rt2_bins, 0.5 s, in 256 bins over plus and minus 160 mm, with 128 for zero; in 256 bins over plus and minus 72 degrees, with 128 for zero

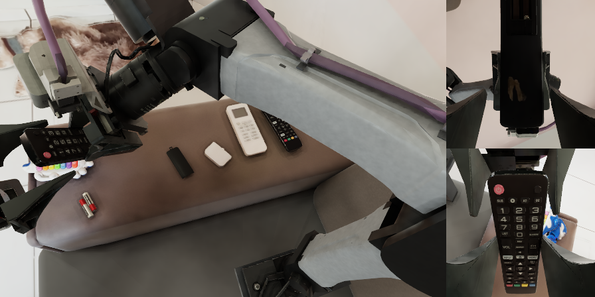R 258 85 239, -18 87 -46, 94 29 20, 46. L 240 118 253, 35 -92 -18, 93 32 20, 72. Camera 55 1 586, 38 -26 -89, -29 -95 16

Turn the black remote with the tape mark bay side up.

0 128 128 128 128 129 128 253 128 129 128 129 128 128 169
